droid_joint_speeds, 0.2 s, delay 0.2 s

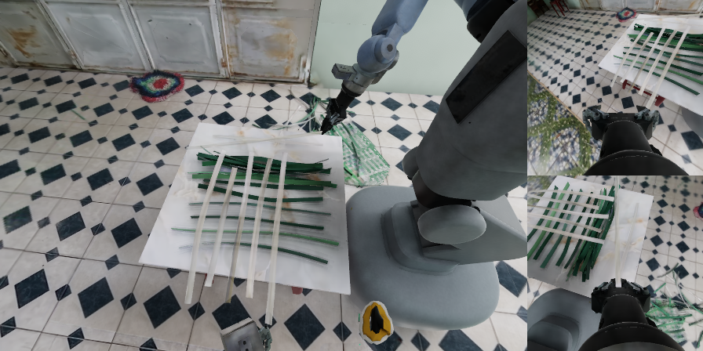R joints 58 14 -120 136 117 -24 46, 320 -242 82, 32 8 -94, 26 -96 1, 16. L joints -50 -13 96 -85 -43 20 45, 532 434 152, 39 -28 -87, -82 -53 -20, 103. Camera 448 457 722, 7 -59 -80, -99 -13 0

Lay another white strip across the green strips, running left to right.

[0.00, 0.34, 0.06, -0.25, -0.65, -0.34, -0.85, 1.00, 0.00, 0.00, 0.00, 0.00, 0.00, 0.00, 0.00, 0.00]
